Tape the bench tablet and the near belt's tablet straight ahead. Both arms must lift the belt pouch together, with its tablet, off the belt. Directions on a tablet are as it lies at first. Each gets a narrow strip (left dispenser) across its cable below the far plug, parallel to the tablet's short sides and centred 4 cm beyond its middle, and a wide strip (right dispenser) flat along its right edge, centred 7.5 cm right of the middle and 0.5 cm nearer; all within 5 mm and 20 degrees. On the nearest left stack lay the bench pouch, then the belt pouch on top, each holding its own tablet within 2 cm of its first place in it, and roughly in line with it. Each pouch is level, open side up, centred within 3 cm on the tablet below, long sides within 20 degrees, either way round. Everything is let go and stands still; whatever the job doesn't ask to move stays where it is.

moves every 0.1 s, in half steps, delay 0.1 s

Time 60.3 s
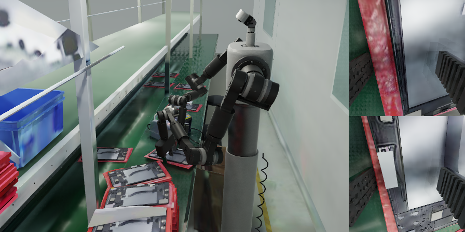C520 R506727721487597478450475417062e545660817 L494726690513597523547474584063e528677603

R500496497 L502498504
R500496497
R498496496
R498496496
R498498496
R493468490 L498470496
R489438482496500502500 L495442489500498500500
R480430473494500505500 L489434485502494501500
R476434472494498505500 L488438479502492501500
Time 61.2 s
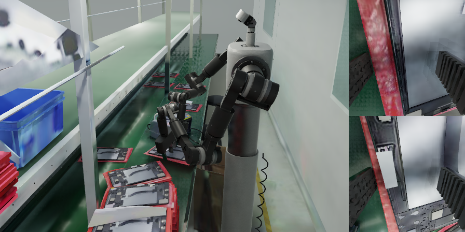C520 R505719719486596477450474417062e542658816 L494718688513597522545474585063e527677602

R470438466491496506500 L486446468502488501500
R465442460487496508500 L486450462503486500500
R472460467488498506500 L490466470503488500500
R479476477493498502500 L493480480502492501500
